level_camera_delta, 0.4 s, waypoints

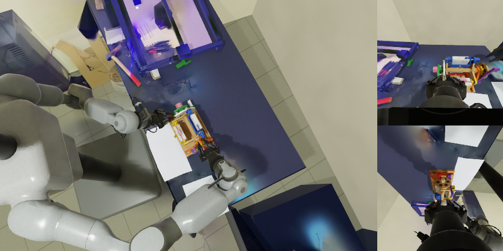R 59 1118 213, -32 70 63, -88 2 -47, 24. L -71 1175 350, 63 70 33, 47 -1 -88, 15. Camera 1344, 0 97 25, 100 0 0

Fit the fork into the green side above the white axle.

R500500500500500500499 L472495529504491486499
